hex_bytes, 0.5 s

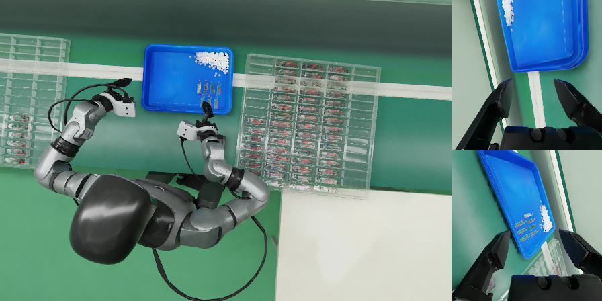R -88 759 141, -27 57 77, 36 -68 63, 79. L -331 772 224, 42 68 61, -18 72 -67, 65. Camera 871, -1 100 2, 100 1 0

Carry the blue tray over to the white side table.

9EB67E87691B7CE51A0064E56A56F27DD89E879017
